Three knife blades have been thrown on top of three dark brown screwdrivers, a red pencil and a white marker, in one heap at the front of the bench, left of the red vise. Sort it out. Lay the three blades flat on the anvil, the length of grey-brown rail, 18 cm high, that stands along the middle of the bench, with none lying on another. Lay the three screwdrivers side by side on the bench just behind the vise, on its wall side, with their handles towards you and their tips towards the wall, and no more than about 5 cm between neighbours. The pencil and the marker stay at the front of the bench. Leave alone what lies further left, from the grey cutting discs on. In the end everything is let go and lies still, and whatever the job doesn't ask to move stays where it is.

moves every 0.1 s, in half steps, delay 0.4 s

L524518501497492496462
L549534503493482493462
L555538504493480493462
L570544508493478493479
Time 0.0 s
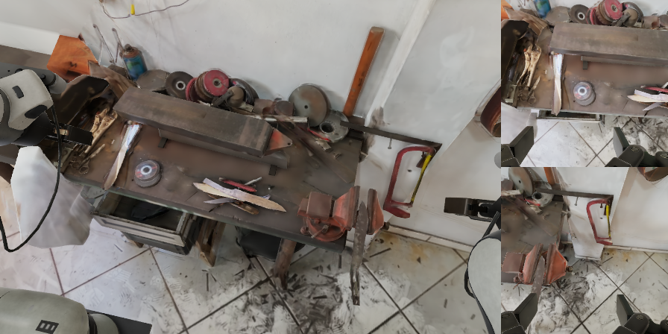C557 R606642317510588547598500480088e557596174 L408641361510588546598500479088e392594210

L578548511491474491500
L589554512490472489500
L572542510493478491500
L572544510493478491500
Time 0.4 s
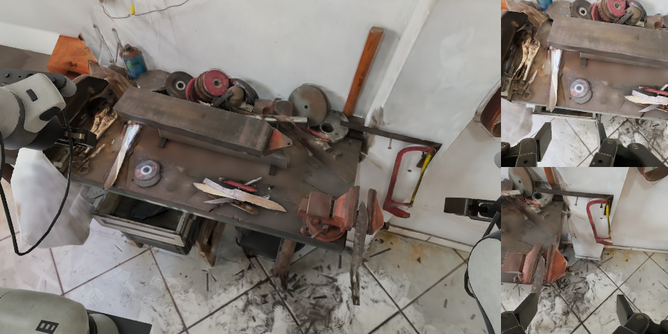C557 R606642317510588547598500480088e557596174 L413646361509589545599497486049e394593211

L576546509490476489500
L586552508490472487500
L572544508492478489500
L574546510493476491500
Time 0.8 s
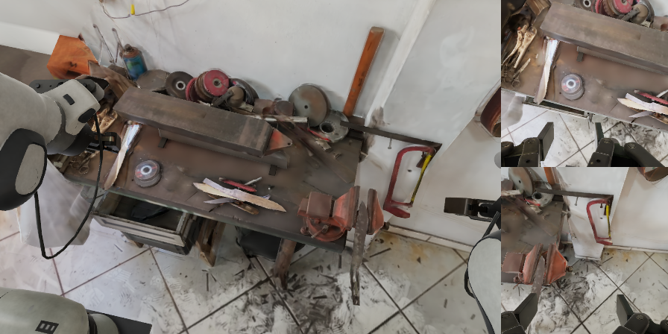C557 R606642317510588547598500480088e557596174 L422652361506590542600494498049e396589215

L578546509492474489500
L590550509490470489500
L574538510493478491500
L578540511491478491500
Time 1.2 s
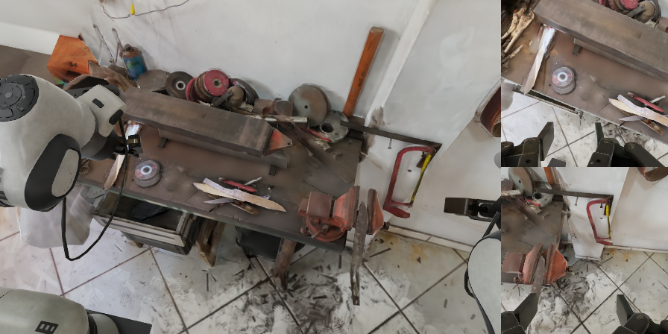C557 R606642317510588547598500480088e557596174 L431659362505592540599490510049e399584220

L581542513490474489500
L587548514490470489500
L571538514493476491500
L571542516491474491500
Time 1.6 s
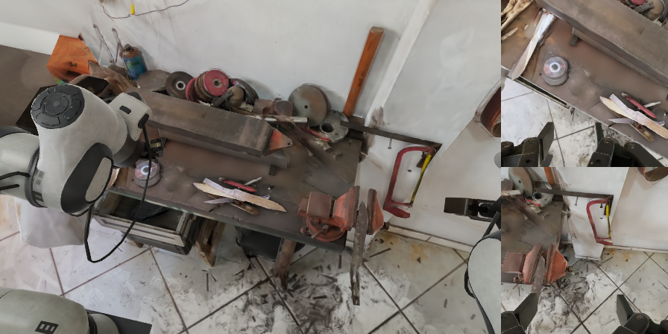C557 R606642317510588547598500480088e557596174 L441666362503593537597488522049e403580226

L573544518491472491500
L583550516491468491500
L571540516493476491500
L575542516491476491500
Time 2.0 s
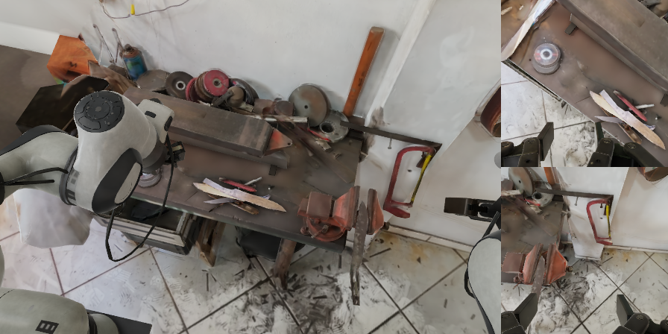C557 R606642317510588547598500480088e557596174 L452673362502594534592485535049e408575235

L577544515491472491500
L585550516491468491500
L569540516493476493500
L571542518493476495500
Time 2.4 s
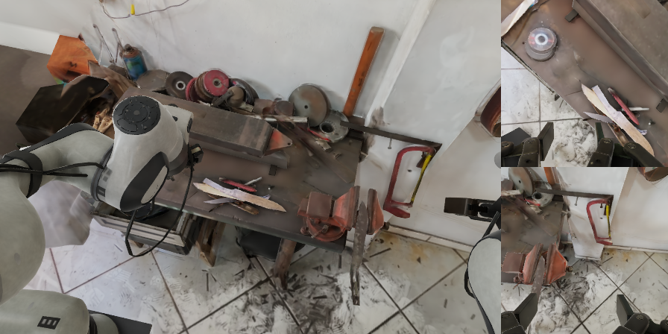C557 R606642317510588547598500480088e557596174 L461680362500595531587484547049e414572244

L572544520493474495500
L581550519493470495500
L569540516493476495500
L575542516493476493500
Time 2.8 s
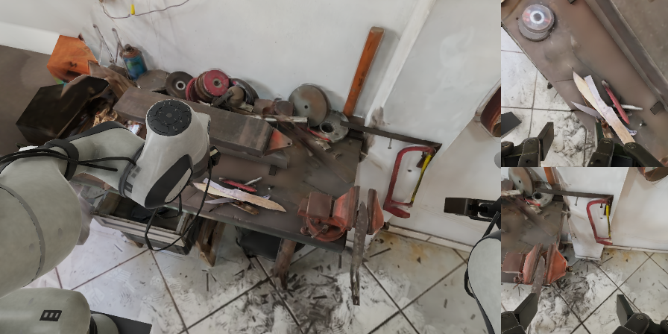C557 R606642317510588547598500480088e557596174 L470686362500596528580483558049e418570252

L577544517493474493500
L581548515493472493500
L576538511490478489500
L562524509488484488500
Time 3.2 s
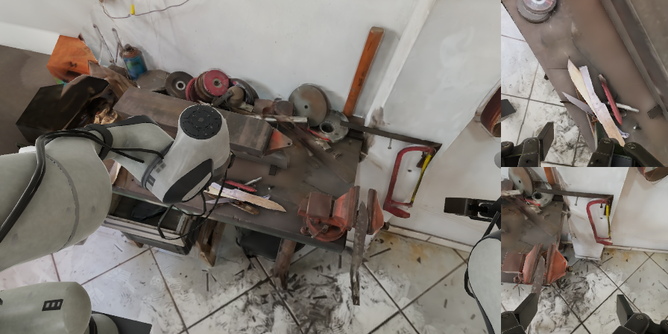C557 R606642317510588547598500480088e557596174 L480693363496597525570485569049e421569267

L564528511486482488500
L568538511489476493500
L584550506491470495500
L575546499492476497500
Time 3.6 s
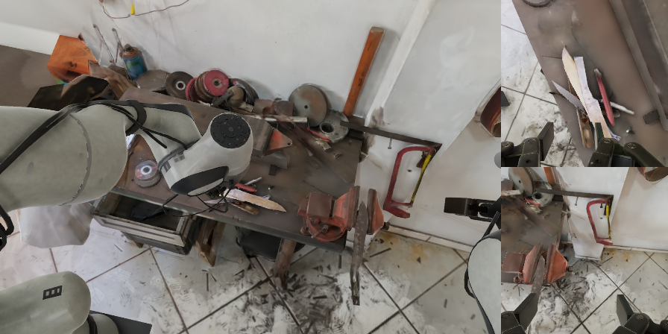C557 R606642317510588547598500480088e557596174 L487699364494597525563484576049e418569283

L577552501492476497500
L574550506492474499500
L572546512494474501500
L568542512496476501500
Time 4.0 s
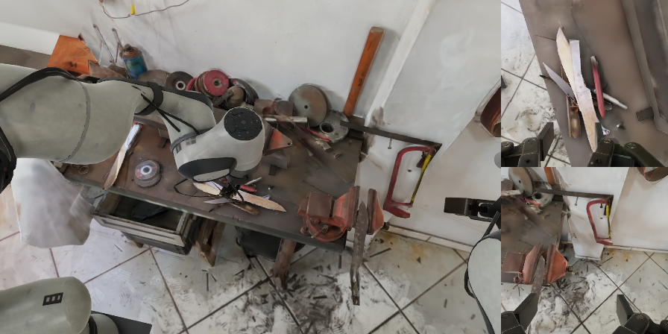C557 R606642317510588547598500480088e557596174 L495703366495598521553484584049e414573301

L562538511498480500500
L550532513500482500500
L540526512500484502500
L534520511500488502500e538524515
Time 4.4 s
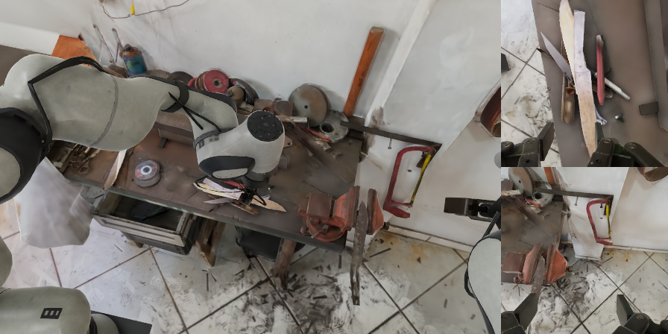C557 R606642317510588547598500480088e557596174 L505710365495599516542488590049e417581314

L530514512502490502500e537518505
L527512508502490502500
L529508502500490502500
L530508500498490500500
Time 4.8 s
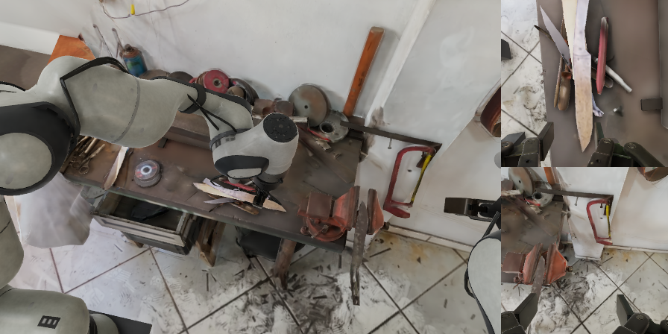C557 R606642317510588547598500480088e557596174 L512716366494599513533490594049e422586320

L526510500498490500500
L520508499498492500500e526508496
L514506498498494500500e523506495
L512502498
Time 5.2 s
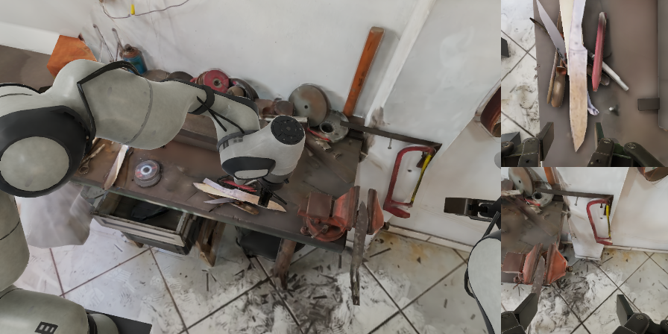C557 R606642317510588547598500480088e557596174 L514717367493599514531488594049e426588321

L514496498
L512494498
L510494499
L508496499
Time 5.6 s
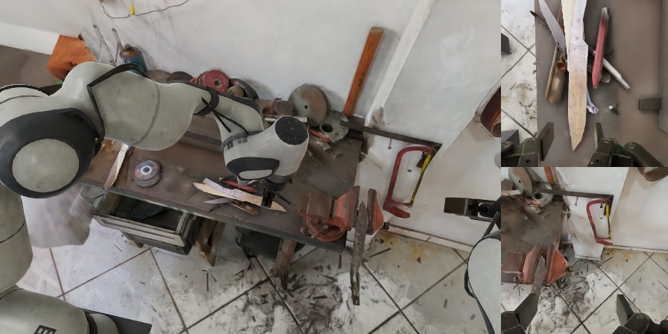C557 R606642317510588547598500480088e557596174 L515719367492599514528489595049e428589321

L506496499
hold
hold
hold
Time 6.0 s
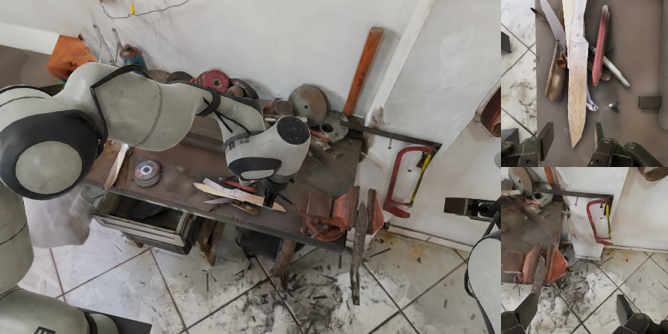C557 R606642317510588547598500480088e557596174 L517718367492599513527489596049e429589321

hold
hold
hold
hold
